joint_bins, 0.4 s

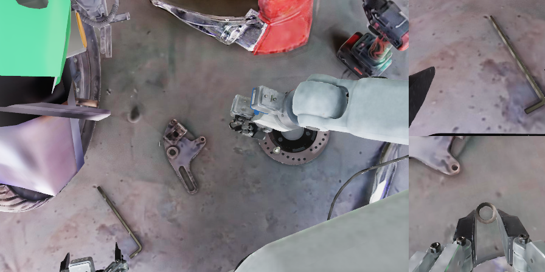R joints -37 45 -44 89 34 -30 -8, 366 -104 58, 25 39 -89, 85 -52 1, 20. L joints 113 -43 -11 -105 -36 -6 -19, 211 283 101, 70 -11 -71, -15 -99 0, 100. Camera 117 67 1201, 21 -8 -97, -35 -94 0

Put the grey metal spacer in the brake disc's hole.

108 104 139 139 145 141 144 14 128 128 128 128 128 128 128 255
